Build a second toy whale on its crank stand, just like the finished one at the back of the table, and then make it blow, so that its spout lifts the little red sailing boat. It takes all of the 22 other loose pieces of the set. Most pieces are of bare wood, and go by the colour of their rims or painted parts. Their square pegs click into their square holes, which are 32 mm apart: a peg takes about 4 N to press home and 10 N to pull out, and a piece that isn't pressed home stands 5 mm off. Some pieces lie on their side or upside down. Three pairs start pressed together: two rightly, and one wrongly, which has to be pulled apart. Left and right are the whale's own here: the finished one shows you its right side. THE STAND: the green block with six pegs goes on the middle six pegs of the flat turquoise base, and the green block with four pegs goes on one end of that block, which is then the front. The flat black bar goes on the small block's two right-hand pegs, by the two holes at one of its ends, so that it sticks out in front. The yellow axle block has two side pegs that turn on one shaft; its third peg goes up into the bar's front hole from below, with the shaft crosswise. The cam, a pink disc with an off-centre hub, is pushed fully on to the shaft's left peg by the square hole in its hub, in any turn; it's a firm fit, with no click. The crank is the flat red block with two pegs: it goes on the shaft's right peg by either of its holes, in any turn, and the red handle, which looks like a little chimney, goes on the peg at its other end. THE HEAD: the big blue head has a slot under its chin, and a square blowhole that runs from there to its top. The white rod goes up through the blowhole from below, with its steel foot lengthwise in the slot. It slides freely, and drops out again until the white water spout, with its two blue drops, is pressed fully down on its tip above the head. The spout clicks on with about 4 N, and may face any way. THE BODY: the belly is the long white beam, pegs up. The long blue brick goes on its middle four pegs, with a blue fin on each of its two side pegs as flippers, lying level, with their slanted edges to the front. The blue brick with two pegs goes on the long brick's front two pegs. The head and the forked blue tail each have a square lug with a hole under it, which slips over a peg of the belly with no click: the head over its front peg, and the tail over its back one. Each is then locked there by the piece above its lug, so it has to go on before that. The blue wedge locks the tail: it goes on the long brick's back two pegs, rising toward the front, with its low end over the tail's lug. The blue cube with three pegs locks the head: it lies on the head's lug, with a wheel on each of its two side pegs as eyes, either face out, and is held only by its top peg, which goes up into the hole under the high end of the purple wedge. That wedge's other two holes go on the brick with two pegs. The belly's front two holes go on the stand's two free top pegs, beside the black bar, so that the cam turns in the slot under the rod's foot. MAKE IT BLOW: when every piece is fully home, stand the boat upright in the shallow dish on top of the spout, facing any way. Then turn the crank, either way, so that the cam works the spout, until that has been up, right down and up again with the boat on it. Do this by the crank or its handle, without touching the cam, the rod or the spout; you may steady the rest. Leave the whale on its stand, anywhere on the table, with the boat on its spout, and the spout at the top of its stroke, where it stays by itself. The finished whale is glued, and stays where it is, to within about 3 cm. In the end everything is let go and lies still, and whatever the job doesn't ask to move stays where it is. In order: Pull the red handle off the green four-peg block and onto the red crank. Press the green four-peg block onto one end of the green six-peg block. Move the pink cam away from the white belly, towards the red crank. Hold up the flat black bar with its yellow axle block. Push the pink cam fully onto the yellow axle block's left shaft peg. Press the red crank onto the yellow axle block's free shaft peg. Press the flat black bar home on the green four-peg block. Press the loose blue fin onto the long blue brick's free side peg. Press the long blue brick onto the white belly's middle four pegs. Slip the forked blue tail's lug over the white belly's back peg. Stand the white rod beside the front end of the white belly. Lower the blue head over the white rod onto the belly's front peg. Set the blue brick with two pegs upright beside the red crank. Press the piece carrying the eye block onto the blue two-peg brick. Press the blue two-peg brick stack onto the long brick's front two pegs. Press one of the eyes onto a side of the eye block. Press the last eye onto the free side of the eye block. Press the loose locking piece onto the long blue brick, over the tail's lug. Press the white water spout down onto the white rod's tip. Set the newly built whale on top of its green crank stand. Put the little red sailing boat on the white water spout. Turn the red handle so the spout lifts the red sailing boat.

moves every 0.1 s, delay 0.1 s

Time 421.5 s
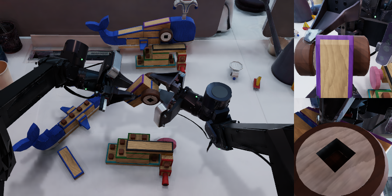C550 R504631375416495554503400497051 L494633367596528497496503400031

R498497495
R497497495
R497497495
R497497496
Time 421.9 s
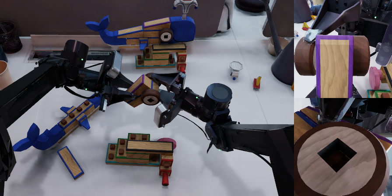C550 R505631375416495554503400496051 L494633367596528497496503400031

R497497496
R497498496
R497498496
R498499497 L500502502
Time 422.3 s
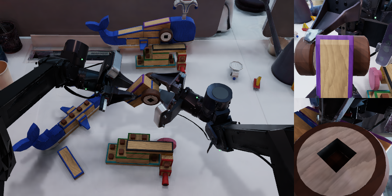C550 R505630375416495554504400496051 L495632367596527496495503400031

R498500497 L500502502
R498500497 L500502502
R498500497 L500502502
R498500497 L500501502
R498500497 L500502502
R498500498 L500502502
R498500498 L499502502
R498500498 L499501502
R498500498
R498500498
